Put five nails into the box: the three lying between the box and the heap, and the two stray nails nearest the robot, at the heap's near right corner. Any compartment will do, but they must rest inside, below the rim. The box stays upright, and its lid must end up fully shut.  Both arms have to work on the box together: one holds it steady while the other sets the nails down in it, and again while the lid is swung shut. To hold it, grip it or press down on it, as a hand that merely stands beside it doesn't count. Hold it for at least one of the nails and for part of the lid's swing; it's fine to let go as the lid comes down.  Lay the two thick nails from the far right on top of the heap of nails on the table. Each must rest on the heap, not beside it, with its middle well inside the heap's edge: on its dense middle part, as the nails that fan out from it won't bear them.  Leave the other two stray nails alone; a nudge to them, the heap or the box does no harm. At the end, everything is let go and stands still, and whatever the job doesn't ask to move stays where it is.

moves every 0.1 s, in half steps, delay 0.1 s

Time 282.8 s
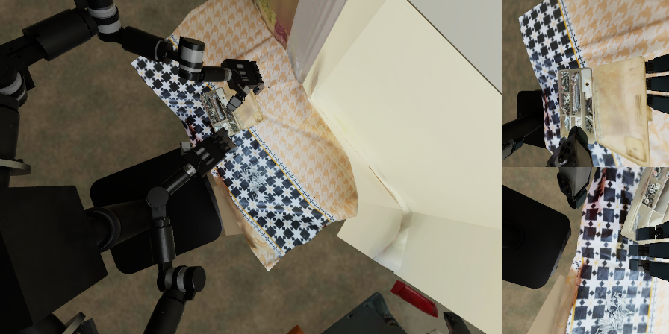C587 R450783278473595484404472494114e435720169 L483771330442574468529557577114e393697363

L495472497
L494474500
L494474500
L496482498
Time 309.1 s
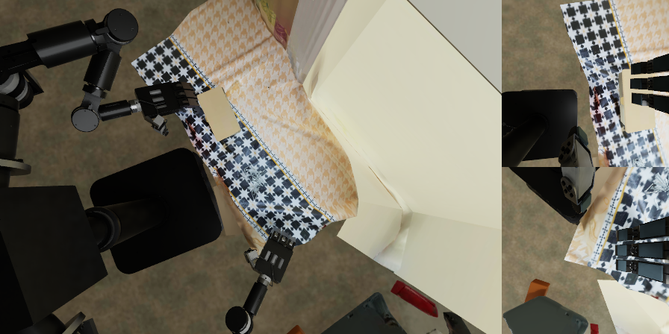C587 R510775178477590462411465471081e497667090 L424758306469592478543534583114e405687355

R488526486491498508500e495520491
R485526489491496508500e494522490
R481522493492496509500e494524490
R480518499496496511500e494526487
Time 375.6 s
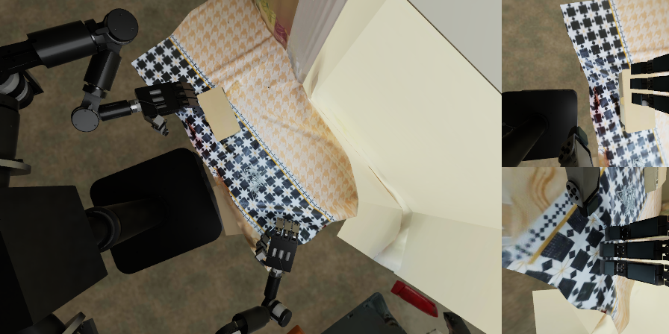C587 R524791198505598521422517440034e482714128 L424758306469592478543534584114e405687355

R490498528498502501500
R491498526
R491498529498502501500
R491498529496502501500
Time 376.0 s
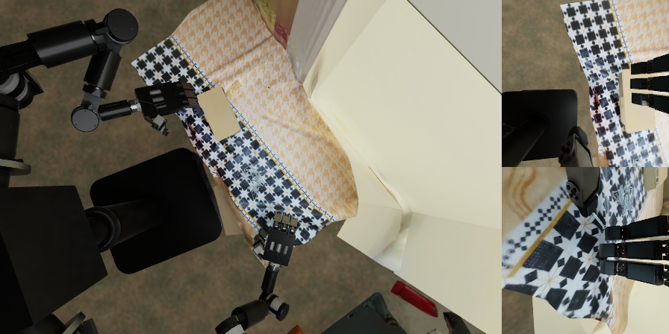C587 R522791204505598520421516441034e483711135 L424758306469592478543534584114e405687355

R492498521
R492498521498502501500
R493498525
R493498528498502501500
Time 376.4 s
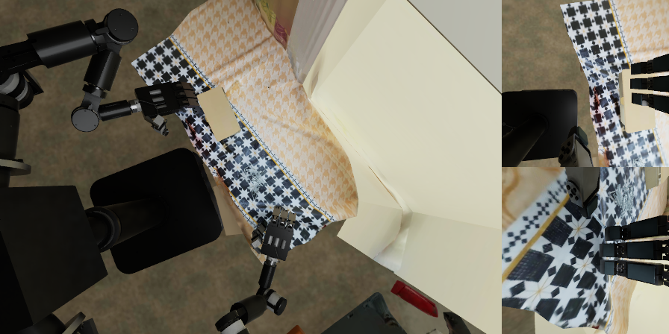C587 R520790208504598518420514441034e483708139 L424758306469592478543534584114e405687355

R491500526
R490498528497502500500
R490498528
R490496528498502501500
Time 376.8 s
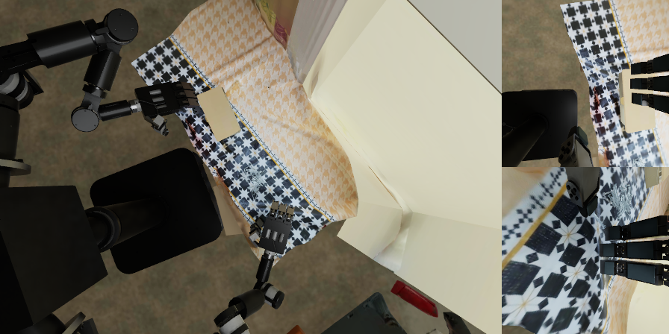C587 R518790214504599516419513442034e482706144 L424758306469592478543534584114e405687355

R493500519
R493498519498502501500
R491498524
R491498529498502501500
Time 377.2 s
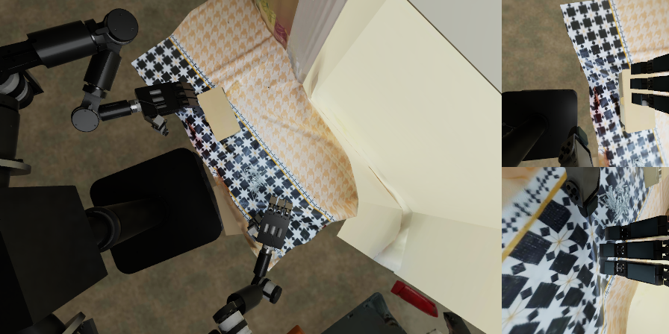C587 R516790219504599514419511443034e482704148 L424758306469592478543534584114e405687355

R491500526497504500500
R490498528
R490498528498502501500
R491498526497502503500
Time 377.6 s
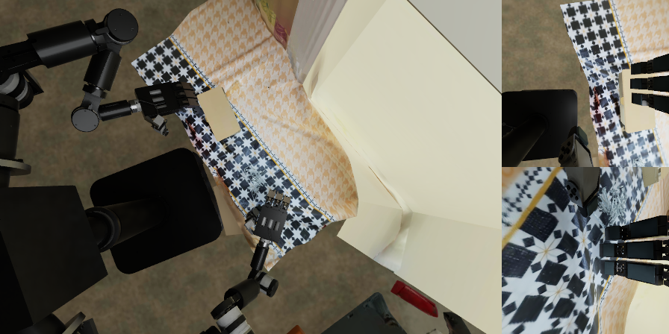C587 R514790224504599513418511444034e481702151 L424758306469592478543534584114e405687355

R493498519
R493500519497502500500
R491500524
R490498528
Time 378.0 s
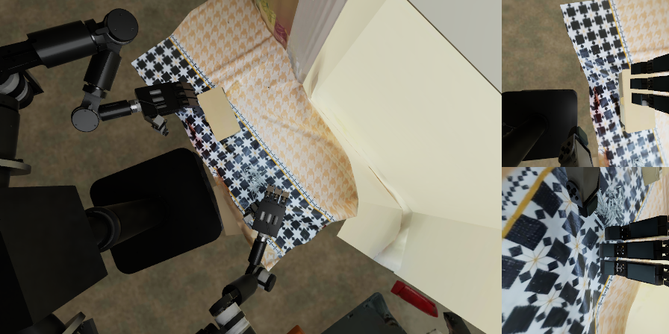C587 R513790229503599511417509445034e480700155 L424758306469592478543534584114e405687355

R491498526498502501500
R491498526496504501500
R490498528
R491498526
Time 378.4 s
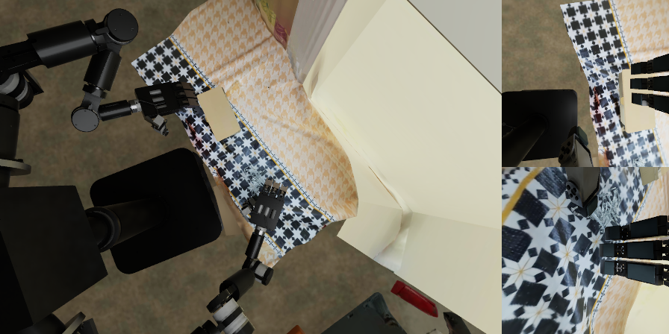C587 R511790234503600509416507447034e478699158 L424758306469592478543534584114e405687355

R493500519498502501500
R492500518
R492500518
R495500518498502501500
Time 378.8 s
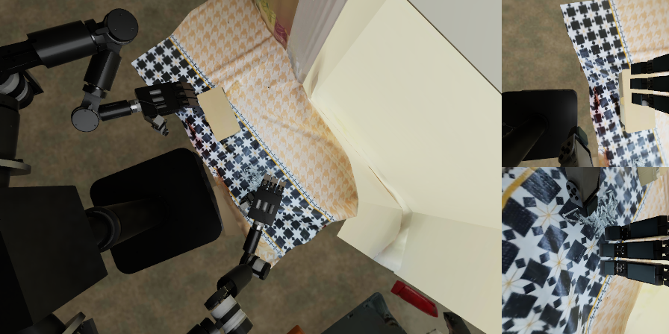C587 R509790239502600508415506448034e476698161 L424758306469592478543534584114e405687355

R495500515e489494515
R495498515
R496498514499500498500
R496500511
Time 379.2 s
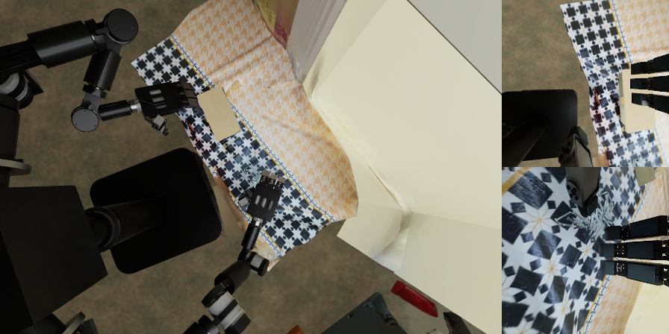C587 R508790242502600507414506448034e475698163 L424758306469592478543534584114e405687355

R495500510498502501500
R497500508
R497498508
R498500507
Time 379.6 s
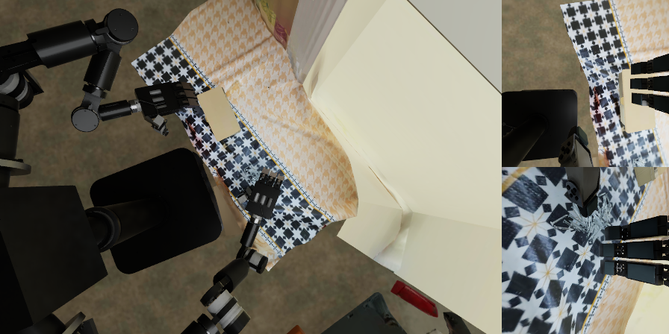C587 R507790244502600506414505449034e474697164 L424758306469592478543534584114e405687355

R498500507
R498500507
R497500505497502500500
R498500504
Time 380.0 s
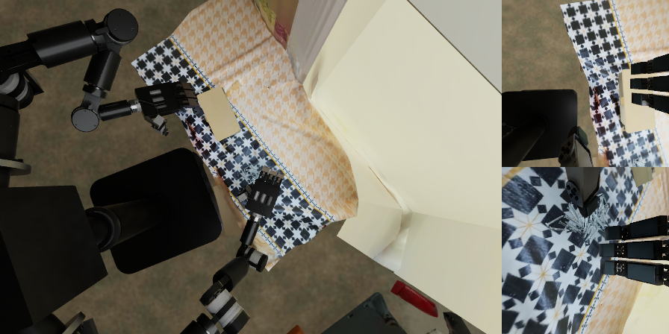C587 R507789246502600506414505449034e473697164 L424758306469592478543534584114e405687355

R498500504
R498500504
R498500504
R498500504
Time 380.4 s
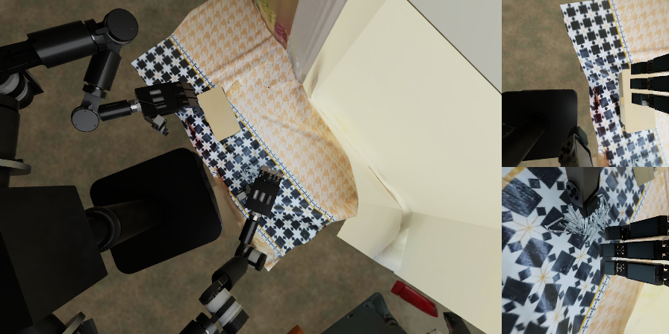C587 R507789247502600505414504450034e473697165 L424758306469592478543534584114e405687355

R498500504
R498500504
R498500504
R498500504
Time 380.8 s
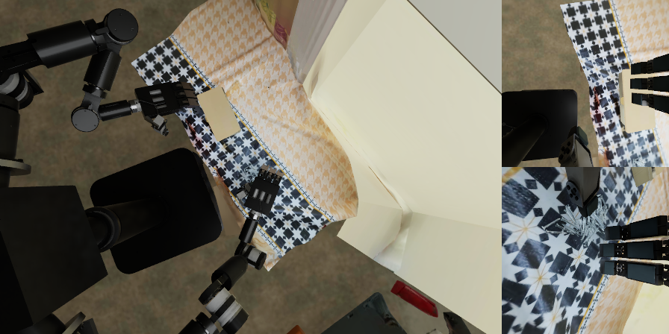C587 R507789248502600505414505450034e473696166 L424758306469592478543534584114e405687355

R498500504
R498500504
hold
hold
